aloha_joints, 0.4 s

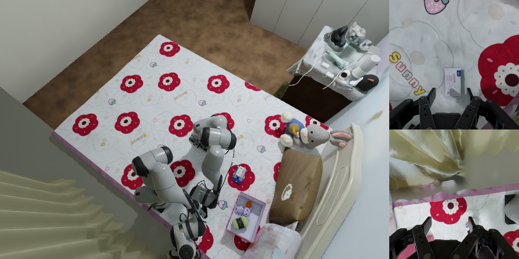R joints -49 -36 30 -153 21 119 64, 348 -410 275, 0 -1 -100, -99 13 0, 82. L joints -36 26 -29 -121 21 145 -119, 250 -232 86, 3 -4 -100, 63 -78 5, 70. Camera 296 -279 1729, -24 32 -91, 80 60 0
[-0.634, 0.452, -0.506, -2.106, 0.368, 2.523, -2.071, 0.78, -0.854, -0.633, 0.531, -2.665, 0.362, 2.075, 1.112, 0.91]

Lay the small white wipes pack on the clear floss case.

[-0.646, 0.600, -0.474, -2.048, 0.424, 2.575, -2.069, 0.78, -0.854, -0.633, 0.531, -2.665, 0.362, 2.075, 1.112, 0.91]
